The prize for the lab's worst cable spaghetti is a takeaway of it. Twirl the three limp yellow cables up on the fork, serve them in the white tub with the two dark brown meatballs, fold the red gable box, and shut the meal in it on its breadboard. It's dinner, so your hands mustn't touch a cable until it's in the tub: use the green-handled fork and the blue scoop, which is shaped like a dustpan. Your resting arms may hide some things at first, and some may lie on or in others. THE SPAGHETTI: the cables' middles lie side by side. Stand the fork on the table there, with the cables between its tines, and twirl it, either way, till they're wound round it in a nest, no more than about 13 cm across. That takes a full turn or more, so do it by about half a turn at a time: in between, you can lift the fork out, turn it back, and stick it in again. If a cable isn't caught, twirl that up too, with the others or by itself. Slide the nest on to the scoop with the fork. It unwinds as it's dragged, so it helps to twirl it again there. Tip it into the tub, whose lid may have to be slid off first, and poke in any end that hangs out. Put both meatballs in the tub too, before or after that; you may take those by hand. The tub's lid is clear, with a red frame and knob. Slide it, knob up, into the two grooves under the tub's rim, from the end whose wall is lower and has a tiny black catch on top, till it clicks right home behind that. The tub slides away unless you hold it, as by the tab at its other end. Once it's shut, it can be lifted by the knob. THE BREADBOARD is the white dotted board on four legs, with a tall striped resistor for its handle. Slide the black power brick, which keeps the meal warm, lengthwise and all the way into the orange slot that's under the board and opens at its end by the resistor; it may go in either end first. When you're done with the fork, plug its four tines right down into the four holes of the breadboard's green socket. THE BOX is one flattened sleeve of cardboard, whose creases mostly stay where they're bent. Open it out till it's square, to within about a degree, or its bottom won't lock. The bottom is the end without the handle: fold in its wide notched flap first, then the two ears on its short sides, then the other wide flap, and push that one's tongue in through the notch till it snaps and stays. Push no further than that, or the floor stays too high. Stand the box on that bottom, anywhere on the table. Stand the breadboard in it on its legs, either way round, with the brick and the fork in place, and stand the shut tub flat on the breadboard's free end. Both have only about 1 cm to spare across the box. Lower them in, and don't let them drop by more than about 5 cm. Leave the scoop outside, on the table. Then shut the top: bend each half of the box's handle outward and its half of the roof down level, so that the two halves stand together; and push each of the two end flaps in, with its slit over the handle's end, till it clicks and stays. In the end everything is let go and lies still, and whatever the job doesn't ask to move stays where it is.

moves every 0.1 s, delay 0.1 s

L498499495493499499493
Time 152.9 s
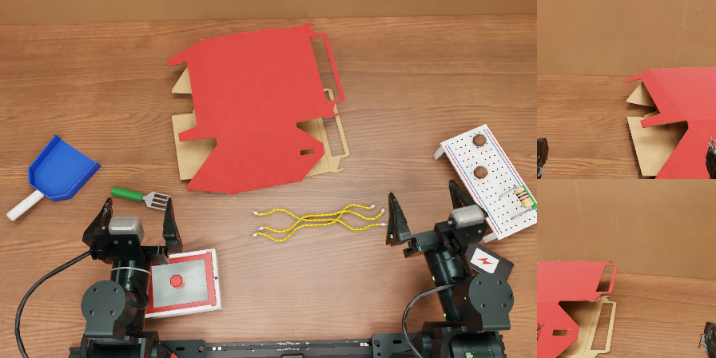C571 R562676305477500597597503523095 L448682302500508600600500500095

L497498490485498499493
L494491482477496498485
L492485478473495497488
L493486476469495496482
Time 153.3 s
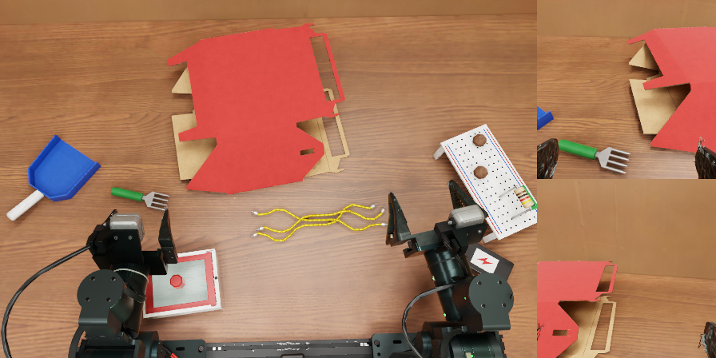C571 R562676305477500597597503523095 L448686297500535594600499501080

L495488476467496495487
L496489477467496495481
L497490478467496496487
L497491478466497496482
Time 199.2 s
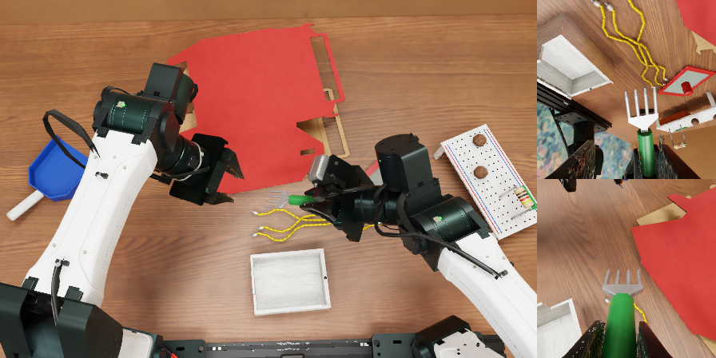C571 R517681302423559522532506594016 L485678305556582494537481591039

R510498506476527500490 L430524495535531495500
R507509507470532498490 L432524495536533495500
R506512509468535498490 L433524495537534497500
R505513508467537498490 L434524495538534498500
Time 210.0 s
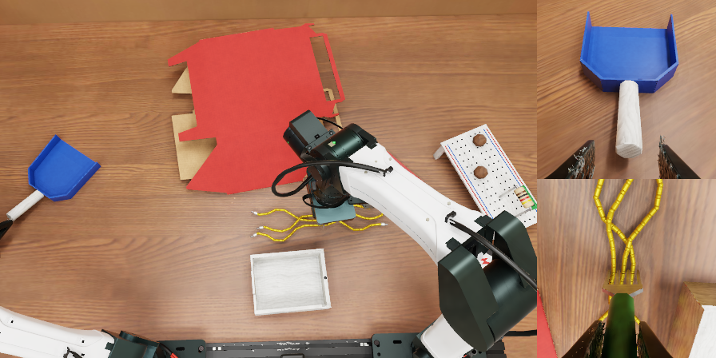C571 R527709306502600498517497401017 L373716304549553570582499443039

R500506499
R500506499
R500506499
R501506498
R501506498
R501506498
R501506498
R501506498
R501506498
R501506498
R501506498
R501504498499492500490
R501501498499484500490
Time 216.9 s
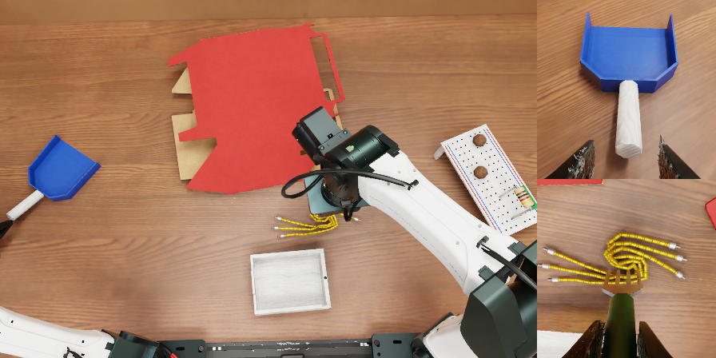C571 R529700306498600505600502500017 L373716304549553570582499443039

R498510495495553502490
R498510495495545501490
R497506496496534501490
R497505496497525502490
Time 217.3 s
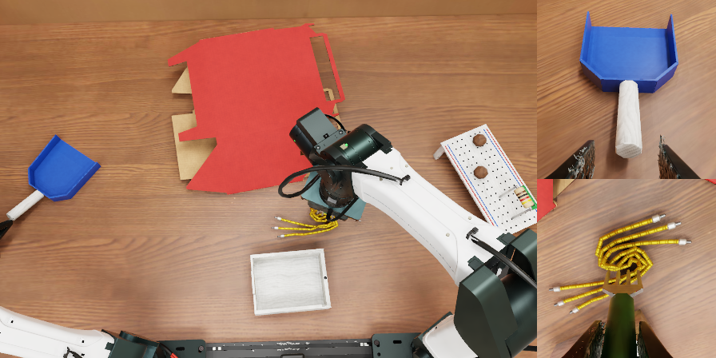C571 R529703305500600502590501457017 L373716304549553570582499443039

R497501497498516502490
R497499497499509502490
R498497497500504502490
R498495498
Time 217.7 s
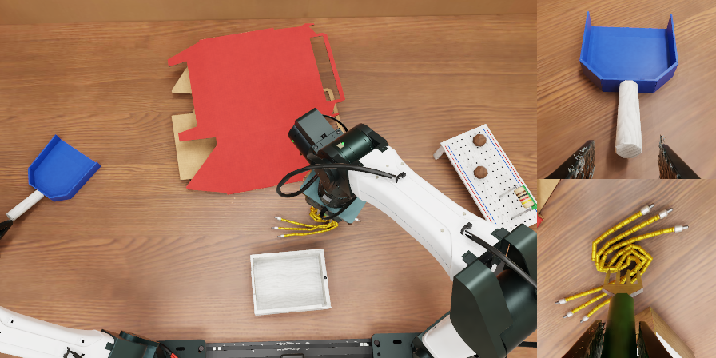C571 R528705305500600500582500443017 L373716304549553570582499443039

R498495498
R498495498
R498495498
R498495498
R498495498
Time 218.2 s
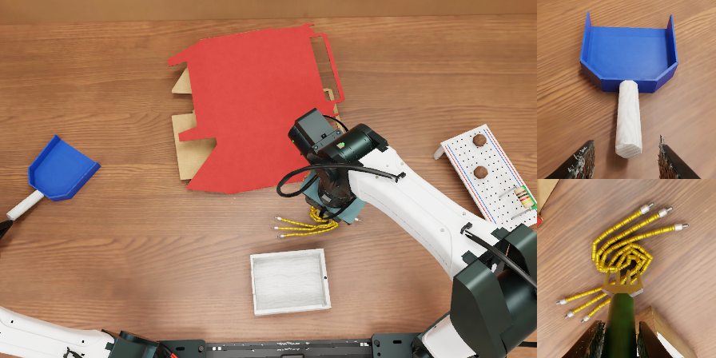C571 R528705305500600500582500442017 L373716304549553570582499443039

R499495499
R499495500
R499495500
R499495500
R499495500
R499495500
R499495500
R499495500
R499496501
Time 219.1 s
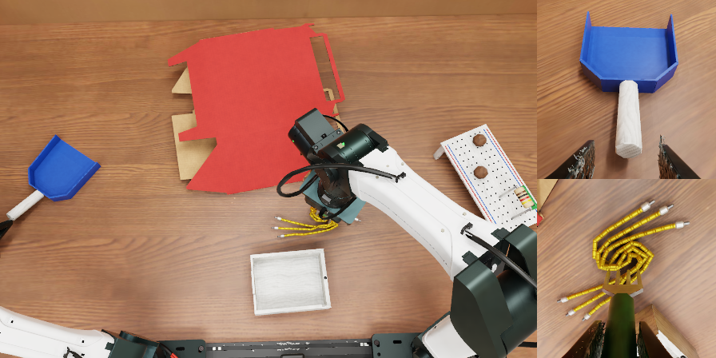C571 R528704305499600500581501442017 L373716304549553570582499443039

R499497501
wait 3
R501502503
R501506506499500499490
R501509504
R501513504497500498490
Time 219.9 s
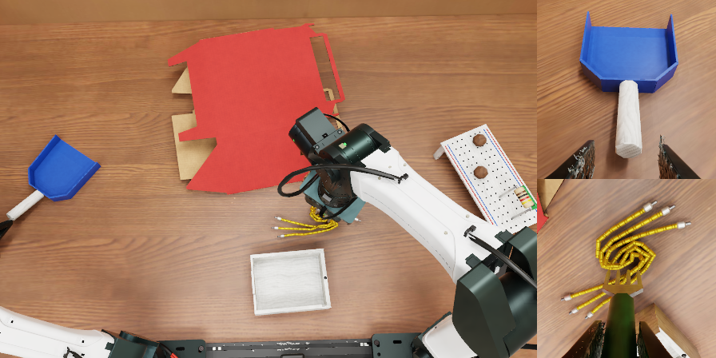C571 R528703305498600501581502442017 L373716304549553570582499443039

R502515503497500497490
R502514503497500497490
R501510503
R502509503
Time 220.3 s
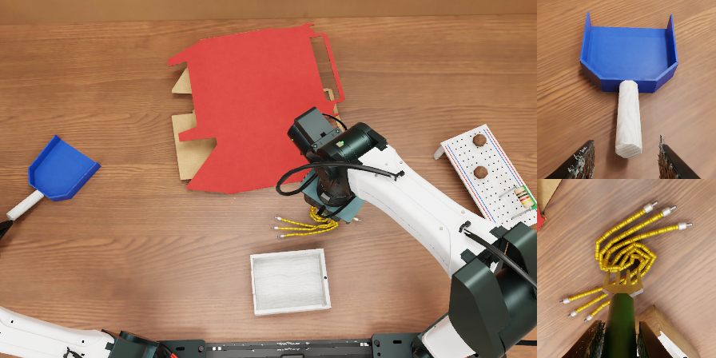C571 R528705305499600500581501442017 L373716304549553570582499443039

R502509502
R502509502
R502509502
R502509502
R502509502
R502509502
R502508502
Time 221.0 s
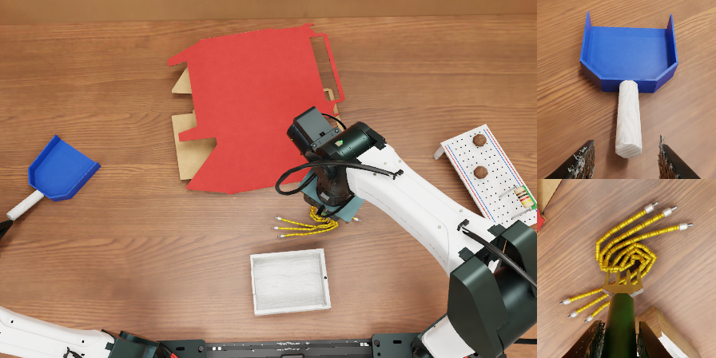C571 R528706305500600499581499442017 L373716304549553570582499443039

R502504502
R501502501
R501502501
R501502501
R501502501
R501502501
R501502501
R501502501
hold
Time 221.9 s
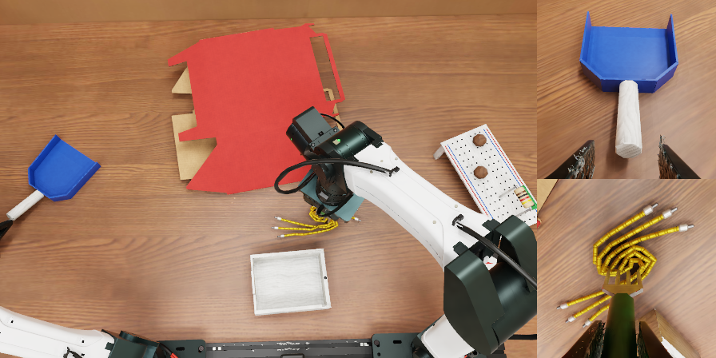C571 R528707306500600498581499441017 L373716304549553570582499443039

hold
R501503500
R501505500
R501508500498499499490
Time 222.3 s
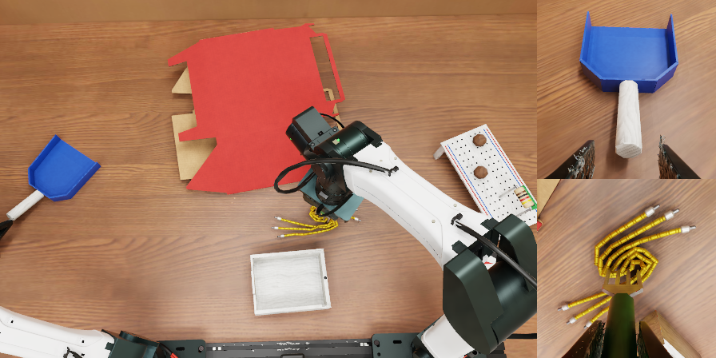C571 R527707307500600499581500441017 L373716304549553570582499443039

R502509498497499498490
R502507498498499498490
R501503498
R501502498
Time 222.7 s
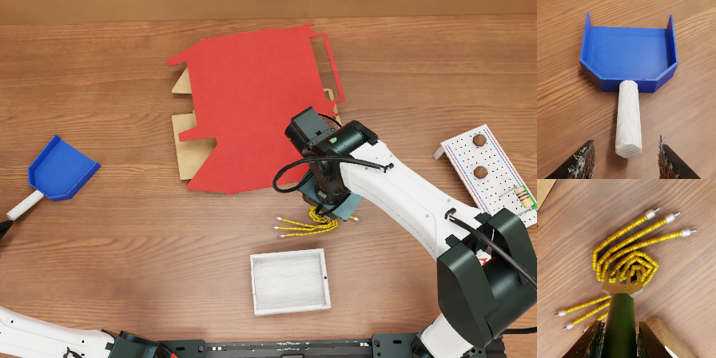C571 R528709307501600497581498442017 L373716304549553570582499443039

R501502498
R501502498
R501502498
R501502498
R501502498
R501502498
R501502498
R501502498
R502502498
R502502498
R502501499499493500490
R502500499500485500490
R501499498500471500490
R500497498500460501490
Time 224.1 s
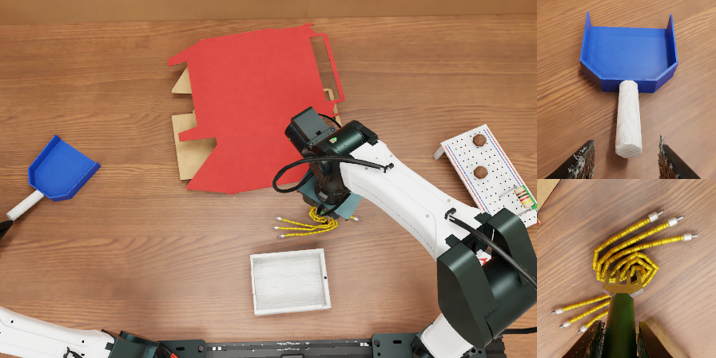C571 R528709307501600498586498449017 L373716304549553570582499443039

R500497498500450501490
R499496497500445501490
R499496496499442501490
R499497495498441502490
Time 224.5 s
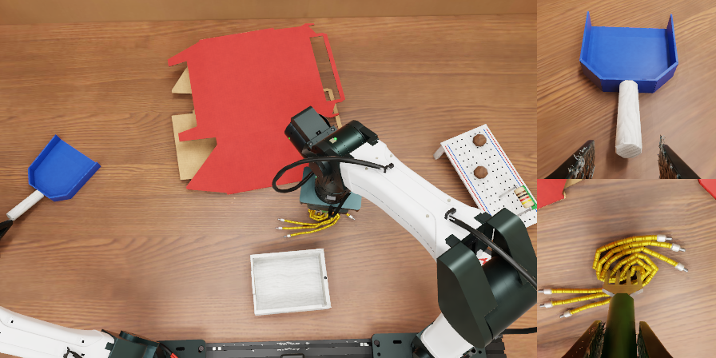C571 R528709308502600499600498492017 L373716304549553570582499443039

R499497495498440502490
R499497494498440502490
R498497494498439502490
R499496494498439502490
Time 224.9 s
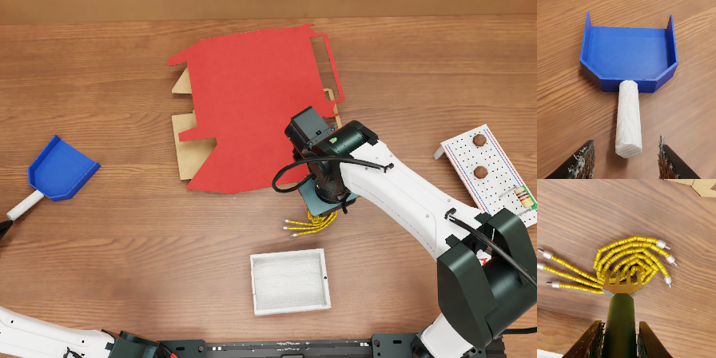C571 R528709308502600499587498548017 L373716304549553570582499443039

R499497494498439501490
R499496493498439501490
R499496494498440501490
R499496494498440502490
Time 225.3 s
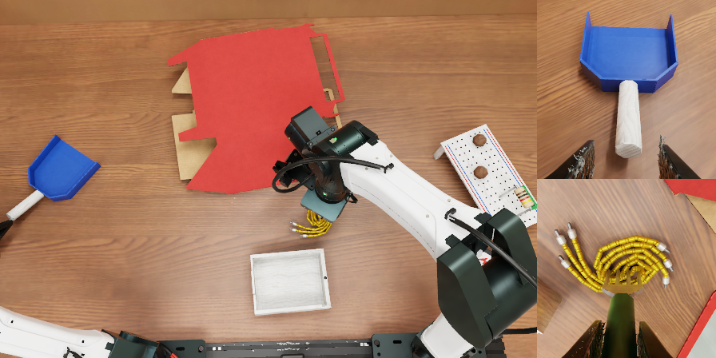C571 R528709308503600499539500592017 L373716304549553570582499443039

R499496494498440502490
R499496494498439502490
R499496494498439501490
R499496494498439502490
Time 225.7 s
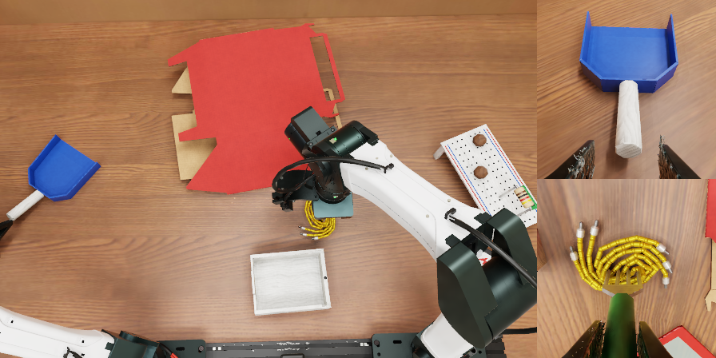C571 R528709308503600500489501599017 L373716304549553570582499443039

R498496494497441502490
R497496493497443503490
R496496493497450503490
R495496492496457504490
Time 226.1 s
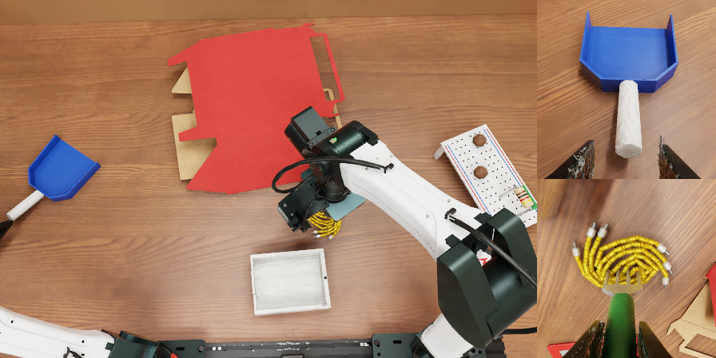C571 R529709309506600501433503574017 L373716303549553570582499443039

R494496491496467504490
R494496491496474505490
R496489489497484506490
R498482486499490507490
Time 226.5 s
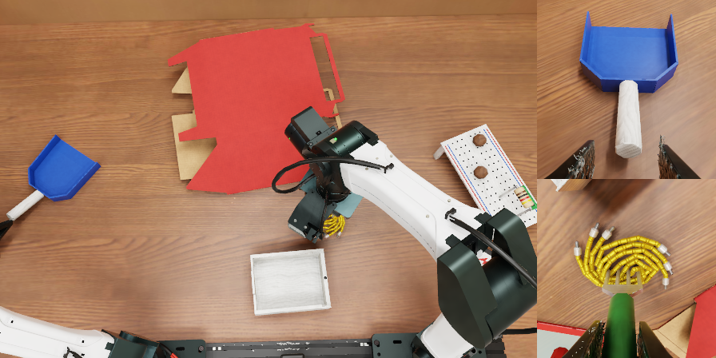C571 R529709309506600502415504552017 L373716303549553570582499443039

R497474486501495508490
R498467488503498509490
R497470490503499508490
R496474492502499508490
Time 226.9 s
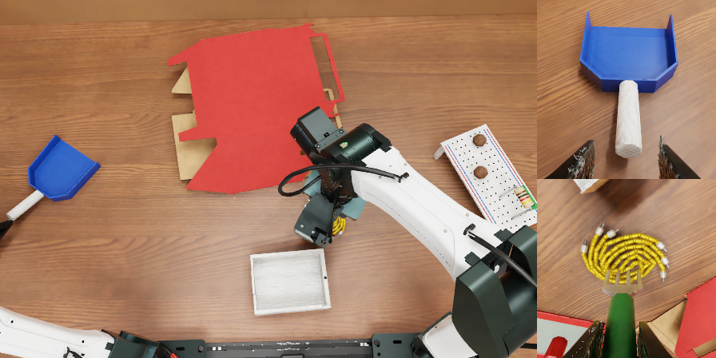C571 R530703307502600505413499549017 L373716303549553570582499443039

R496482492500499506490
R495486493500499506490
R495488494499508506490
R495488494499516507490
